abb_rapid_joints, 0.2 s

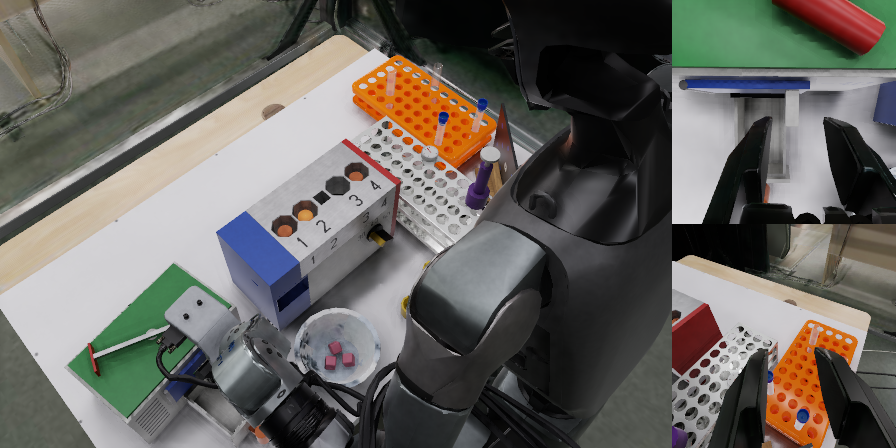R joints 17 -57 -29 -20 53 19 40, 259 -250 243, 79 49 -38, 52 -86 -2, 29. L joints 1 41 27 -22 -73 77 31, 205 282 87, 46 8 -89, 18 -98 1, 34. Camera -75 345 773, 41 -36 -84, -66 -75 0
T_ROB_R: MoveAbsJ [17.0,-57.1,-29.4,-19.6,52.6,19.0,39.7], vmax, fine, tool0;
T_ROB_R: g_MoveTo 29.4;
T_ROB_L: MoveAbsJ [0.5,41.0,26.7,-21.6,-72.9,77.3,30.8], vmax, fine, tool0;
T_ROB_L: g_MoveTo 34.1;

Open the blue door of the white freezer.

T_ROB_R: g_MoveTo 29.8;
T_ROB_L: MoveAbsJ [0.0,41.1,23.9,-19.6,-69.2,74.3,28.9], vmax, fine, tool0;
T_ROB_L: g_MoveTo 34.8;
